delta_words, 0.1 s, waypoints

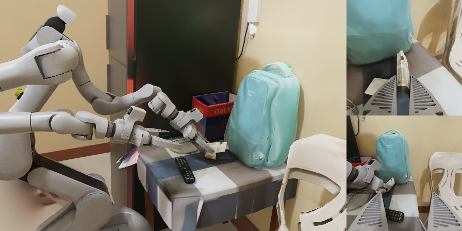R -1 443 937, 87 34 37, 39 0 -92, 119. L 180 589 1151, 72 69 -1, -4 3 -100, 33. Camera 678, 0 34 94, 100 0 0

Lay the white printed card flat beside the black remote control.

R close 1 L left 6 down 59 near 34 tipnear 1 cw 3 tipleft 6 close 1
